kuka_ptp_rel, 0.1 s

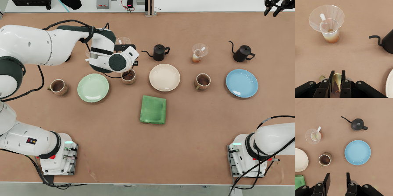R joints 1 -7 2 -95 3 84 14, 492 -484 482, -8 3 -100, -19 -98 -2, 34. L joints -14 17 -29 -129 71 150 -103, 469 145 123, 52 0 -86, 1 -100 1, 17. Camera -92 12 1041, 35 1 -94, 1 -100 -1

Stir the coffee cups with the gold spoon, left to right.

R: PTP_REL {A1 0.76, A2 -0.73, A3 1.76, A4 -2.26, A5 1.39, A6 2.26, A7 7.69}
R: GRIP(34.4)
L: PTP_REL {A1 0.48, A2 -2.47, A3 -0.81, A4 -0.15, A5 -4.67, A6 -0.57, A7 4.02}
L: GRIP(0.4)
